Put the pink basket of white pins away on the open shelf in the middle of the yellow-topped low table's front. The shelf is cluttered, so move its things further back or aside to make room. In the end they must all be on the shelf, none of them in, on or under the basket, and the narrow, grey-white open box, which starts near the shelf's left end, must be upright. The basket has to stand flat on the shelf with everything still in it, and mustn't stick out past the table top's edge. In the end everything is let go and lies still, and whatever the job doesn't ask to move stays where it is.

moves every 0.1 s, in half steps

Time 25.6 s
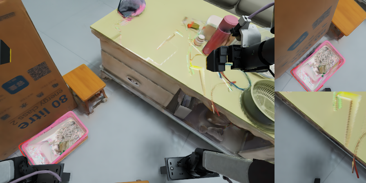C560 R578585331493588547599501513094 L409585320501587549600496505094

L506514499498502502486
L512530498497506505486
L520552497495510507492
L527560494494514511500
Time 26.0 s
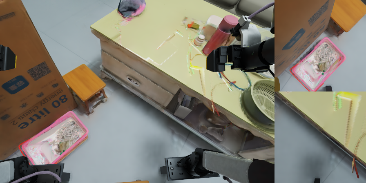C560 R578585331493588547599501513094 L411593320502589546600497502081

L529560492494516511500
L527562494494516513500
L527566494494516513500
L529570494494516513500
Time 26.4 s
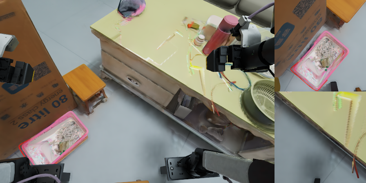C560 R578585331493588547599501513094 L417606319502591540600501492080

L517544493496512511500
L517544493496512511500
L520550499498514512500
L528568496494518513500
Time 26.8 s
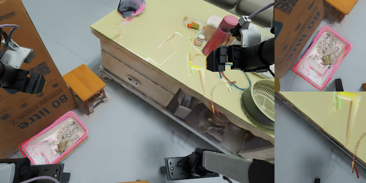C560 R578585331493588547599501513094 L421617318500593536599506485080

L518546495496512511500
L518546495496512511500
L522556501496514513500
L528574496492516513500
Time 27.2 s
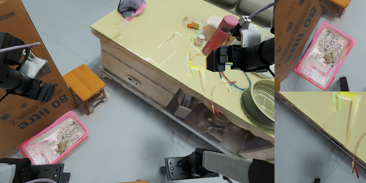C560 R578585331493588547599501513094 L426627318498594534597510476080

L518554495491510509500
L516554496491510509500
L520558501494512511500
L528576496490516514500
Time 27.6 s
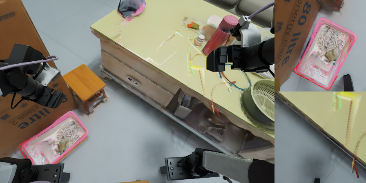C560 R578585331493588547599501513094 L430637317496596529594513469080

L518556495492512511500
L513554492493510509500
L513560494496512511500
L518578487492514511500
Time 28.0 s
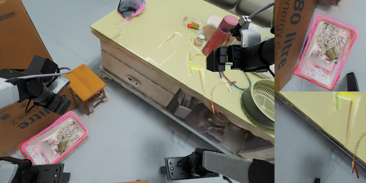C560 R578585331493588547599501513094 L433648316494596526591516462080

L512556488491510509500
L508554485493510509500
L508560487495510509500
L509578476491512509500
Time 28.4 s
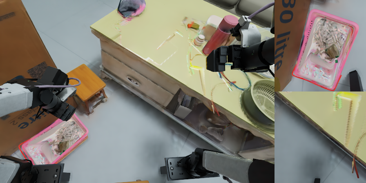C560 R578585331493588547599501513094 L435659313492597523588518457080

L503556479493510509500
L503554479493510509500
L506560485495510509500
L508578474491512509500
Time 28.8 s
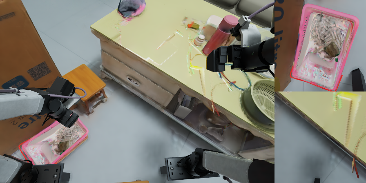C560 R578585331493588547599501513094 L436670310489597520585519452080

L503556477493510509500
L503554479493510509500
L506562483495510509500
L506578475491512509500
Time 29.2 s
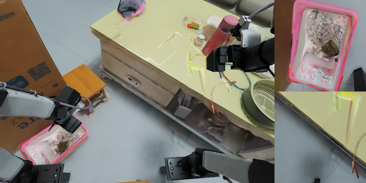C560 R578585331493588547599501513094 L437681307487598518582520447080

L502556475493510509500
L503554479493510509500
L506562483495510509500
L506578475493512509500
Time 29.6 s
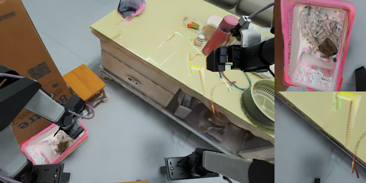C560 R578585331493588547599501513094 L439692303485598515578521442080

L501554478493508509500
L501546480493508509500
L504544489497508507500
L506548489497508507500
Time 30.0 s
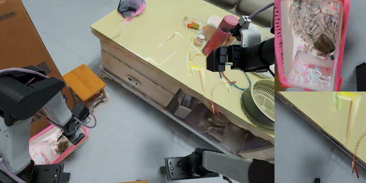C560 R578585331493588547599501513094 L439701298482598511574521437080

L505540495499506504500
L509530505
L509524509502504502500
L509520509
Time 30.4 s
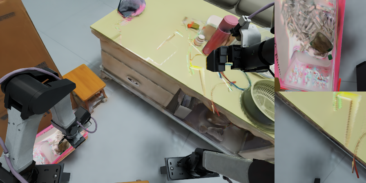C560 R578585331493588547599501513094 L439707296481598509573521434080

L509518509
L509518509503502504500
L509518509
L509518509502502502500
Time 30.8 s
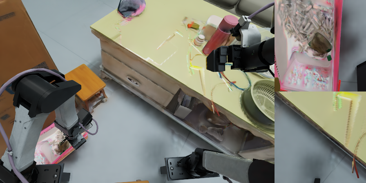C560 R578585331493588547599501513094 L439710295479597509571521433080

L507514509
L506508511
L508504511
L508502513
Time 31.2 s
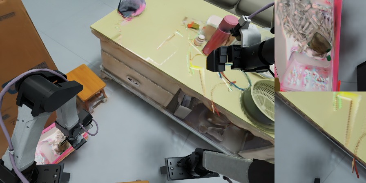C560 R578585331493588547599501513094 L439711295479597508571521433080

L508502513
L508502513
L505502509
L503502504
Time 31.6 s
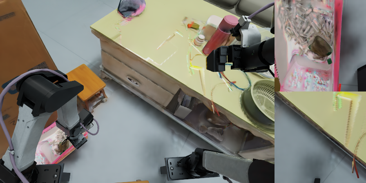C560 R578585331493588547599501513094 L440711296480597510571522433080

hold
hold
hold
hold
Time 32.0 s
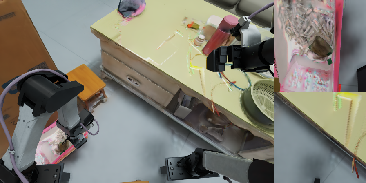C560 R578585331493588547599501513094 L440711297479597510571522433080

L495526495502500500478
L492554487506500497478
L484574472502500498489
L478578461500500498500
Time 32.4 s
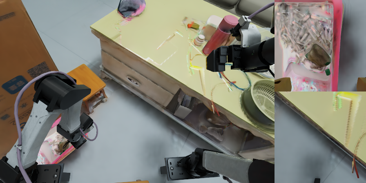C560 R578585331493588547599501513094 L439720296482597515572524434059

L481570466
L483570470500502498500
L484574474501502496500
L482570472501502496500
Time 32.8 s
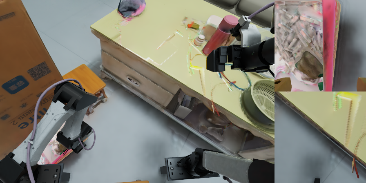C560 R578585331493588547599501513094 L438733293485597519572524435059

L471568470497502496500
L468568476499502494500
L469560482
L471554480497504496500
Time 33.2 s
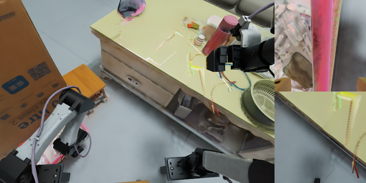C560 R578585331493588547599501513094 L433744290486597522573525437059

L478544487497506494500
L482538489497506494500
L486532488497506494500
L491526491497506496500
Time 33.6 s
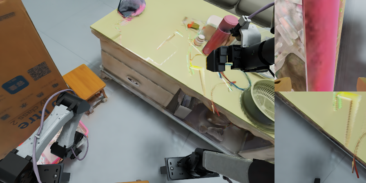C560 R578585331493588547599501513094 L429751288487596523573525437059

L495518493495506497500
L497514496497504496500
L498514498497504496500
L495516495
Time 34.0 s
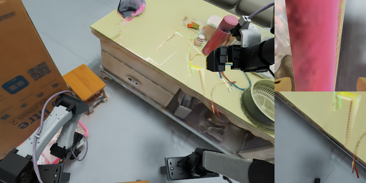C560 R578585331493588547599501513094 L428754288487596523573525436059

L495516493495502497500
L495516495497502494500
L497510496497502494500
L499506496
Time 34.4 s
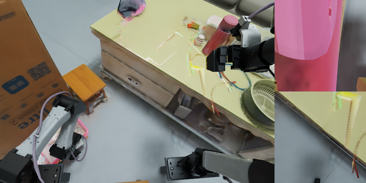C560 R578585331493588547599501513094 L428755288489597523573524436059

L499504496
L499504496
L499504496
L499504496
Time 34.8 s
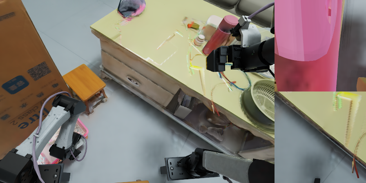C560 R578585331493588547599501513094 L428755288490597523573523436059

L499504496
L499502496
L497502496
L497502496
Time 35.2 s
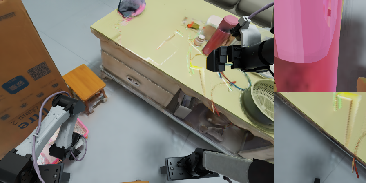C560 R578585331493588547599501513094 L428756288491597523573522436059

L497502496
L497502496
L497502496
L497502496
L497502496498502502460
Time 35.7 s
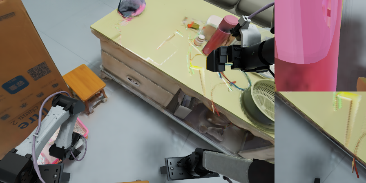C560 R578585331493588547599501513094 L428756288491597523573522435049

L497502496498502502460
L497502496498502502462
L497502496498500502480
L488500504503498508490
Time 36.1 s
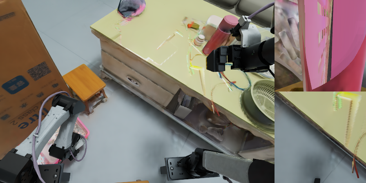C560 R578585331493588547599501513094 L429756287494598521573519434010

L488500504503498508490
L488500504503498508490
L483478509504498512490
L480458513506496515490
L483440509504498512490
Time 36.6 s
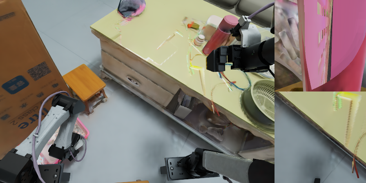C560 R578585331493588547599501513094 L429754285493598520573518434010

L489424508503498508490
L494440517507498505490
L496460525509498505490
L495474521509498505490
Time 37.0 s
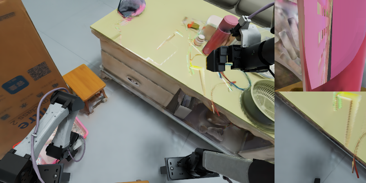C560 R578585331493588547599501513094 L428749285493598519573518434010

L494476517507498507490
L492476517507498507490
L492476517507498507490
L492482517507498507490
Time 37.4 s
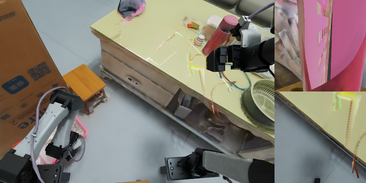C560 R578585331493588547599501513094 L428747286492598520573519434010

L494488515505500505490
L495494507
L496496501
hold
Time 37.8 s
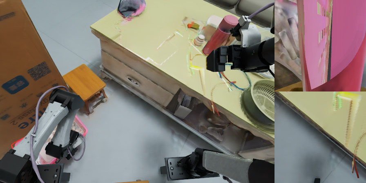C560 R578585331493588547599501513094 L428746287490597521572522435010

hold
hold
hold
L512502488497512496490
L522502474495522491490
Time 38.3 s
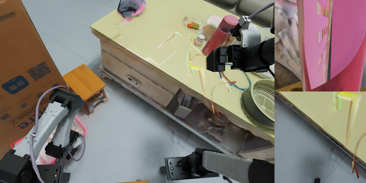C560 R578585331493588547599501513094 L428745288491597523572522434010

L530504459490530489490
L536510442484536486491
L542512431480540487490
L546512430478540485491
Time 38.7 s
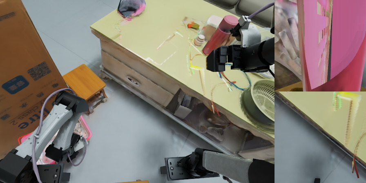C560 R578585331493588547599501513094 L434745283499598521560517422010

L555510447478538485490
L559510461478534487490
L572508481482530490491
L595504514492524489490
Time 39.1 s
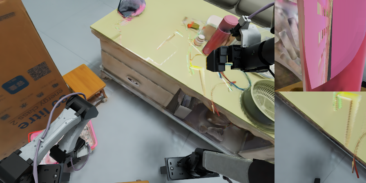C560 R578585331493588547599501513094 L440746276502600508543507410010

L592504533500514486491
L596504532502504486490
L589506517499500490490
L590506509497500494490
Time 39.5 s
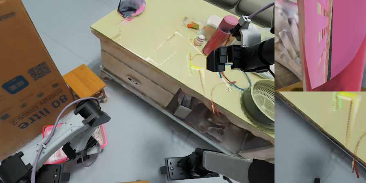C560 R578585331493588547599501513094 L453746279505600508535506407010

L597504514499496494490
L604502521501494492490
L610500522503494491490
L582500518503494491490
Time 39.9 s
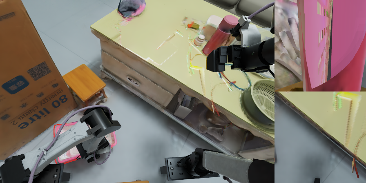C560 R578585331493588547599501513094 L467746281506599508533506406010

L579498515503494491490
L581500512499494496490
L598498510499494496490
L585496512501494492490
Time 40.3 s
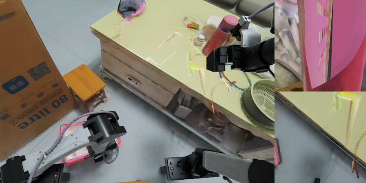C560 R578585331493588547599501513094 L475747281504600507533506406010

L596492520504494489490
L596492518503494491490
L607494512501496494490
L589494511501496492490
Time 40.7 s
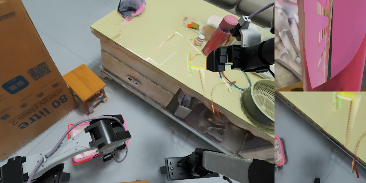C560 R578585331493588547599501513094 L487748282504600508534506406010

L595492514502494490490
L599492514501494492490
L611492512501494492490
L595492510502496490490
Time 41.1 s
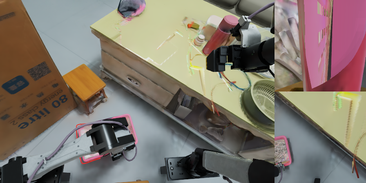C560 R578585331493588547599501513094 L499747284505599509535506406010

L592500509503496491490
L586508505
L585514503
L589522501499496494490
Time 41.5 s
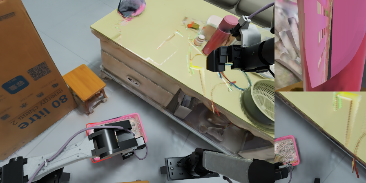C560 R578585331493588547599501513094 L514746286508599510535507407010

L581526498
L560528497
L550532495
L544536494
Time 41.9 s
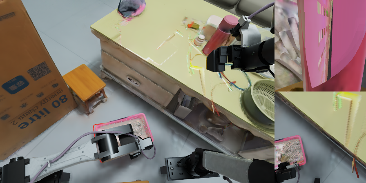C560 R578585331493588547599501513094 L523750286508599510536507407010

L533532493
L517532489496500501490
L506530487
L500530486494500501490
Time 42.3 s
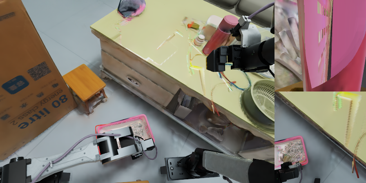C560 R578585331493588547599501513094 L525754286507599510536507407010

L500528484492500501490
L502526484492500501490
L506524485492500499490
L506524483491500497490
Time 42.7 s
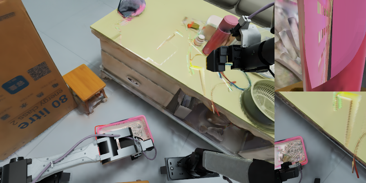C560 R578585331493588547599501513094 L524756285506599509536506407010

L499528480492500499490
L497526480490500499490
L497526480490500501490
L495526481490500501490
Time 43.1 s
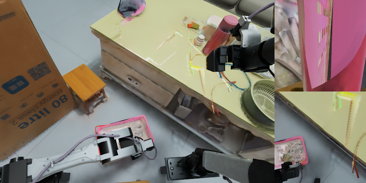C560 R578585331493588547599501513094 L525756286507599509536506407010

L495526481490502501490
L491524479490502501490
L491524479490502501490
L487524480492500501490
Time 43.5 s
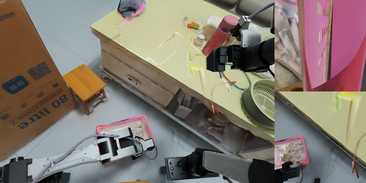C560 R578585331493588547599501513094 L526756286507599509536506407010

L487524480492500503490
L485522480492500503490
L483522480492502503490
L481522481494502503490
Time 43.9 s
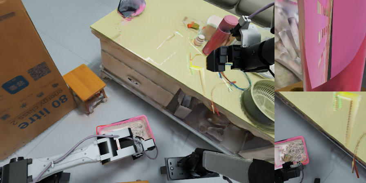C560 R578585331493588547599501513094 L526756286507599509536506407010

L481522481494502503490
L479522481492502503490
L489514481492502501490
L498506484490502499490
L498502484490500499540
L498498484490500499540
R493514497500500500488 L496480484492500499529
R487530494500498498488 L496460486492502499500
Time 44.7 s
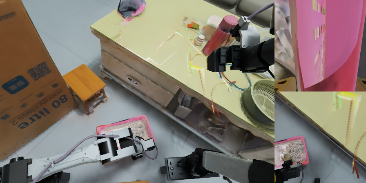C560 R577586331493588547599501514085 L525756285507599507536504407050

R478554487498498498495 L496432488492502501500
R471566482 L513404494495500497500
R471570480497500496500 L533384501497500490500
R471572480 L532384509498496488500
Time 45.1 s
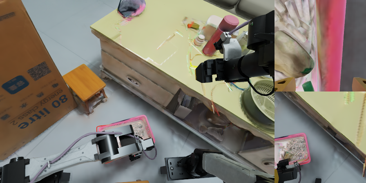C560 R571598328491589546598500518082 L522746284503600506536504407051

R471574480499502494500 L514396512498494488500
R473578480497504494500 L490410512499490492500
R484554484497506496500 L491434507497490494500
R486554486497506496500 L477440520497484492500
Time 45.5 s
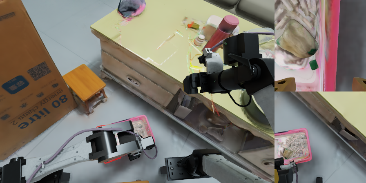C560 R566609326492590544598499520082 L519736283504600506537504407051

R480558487501504496500 L462440530499476490500
R475572481 L443436535499472490500
R484556484499504496500 L464444530499476490500
R486556486497506494500 L463446526499476492500
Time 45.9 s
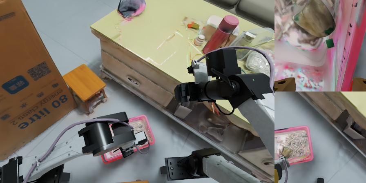C560 R561620323493590543598498521082 L509731287504600506547504412051

R480560489499504494500 L457444527499476490500
R475572483499504494500 L444440531499472490500
R486556486499506496500 L460448528499476490500
R486554486499506496500 L459448526499476492500
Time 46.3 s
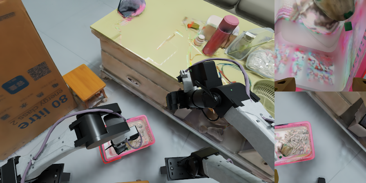C560 R557631321494591542597496523082 L498726290503600507557504418051

R482558489501506496500 L453446525501476492500
R477572483499504494500 L442442529501472490500
R486558486499506494500 L457450527501478490500
R486560486499506494500 L455450525499478492500
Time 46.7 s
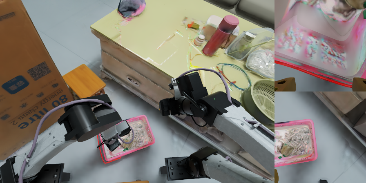C560 R552640319494590542597495525082 L488720293503600508566504425051

R482566487499504494500 L449450524501476492500
R479578483497504494500 L439444527501474490500
R489564483497506492500 L455452525501478490500
R487560484497506492500 L455450521501478490500
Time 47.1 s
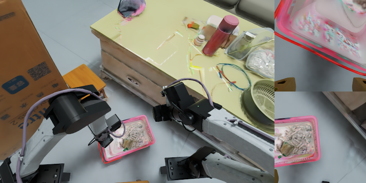C560 R547651316495591541596494526082 L478715296503600508574504433051

R482562485499506494500 L450446518501478492500
R477572479499504494500 L440438517501476492500
R487558480497506492500 L456448517501480492500
R483552478497506492500 L453448513501480492500
